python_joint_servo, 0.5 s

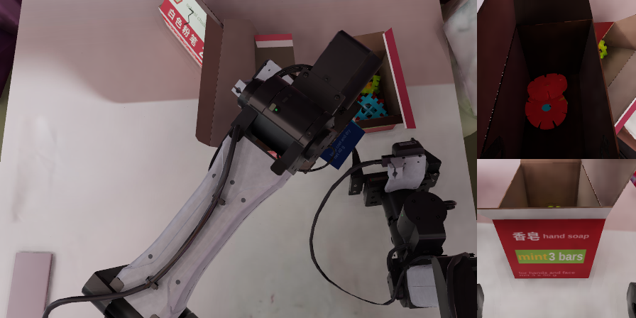R joints 6 109 19 71 -3 -1, 391 -180 55, 93 15 -33, 16 -99 0, 98. L joints -39 122 132 -80 -5 -88, 379 -55 231, 32 -16 -93, 71 -61 35, 65. Camera 160 -14 873, 25 10 -96, 4 -99 -10
right.servo_j([0.098, 1.907, 0.330, 1.242, -0.056, -0.022])
right.gripper.move(0.098)
left.servo_j([-0.677, 2.128, 2.306, -1.393, -0.080, -1.533])
left.gripper.move(0.065)

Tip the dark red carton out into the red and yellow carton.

left.servo_j([-0.656, 2.224, 2.437, -1.469, -0.023, -1.581])
left.gripper.move(0.060)
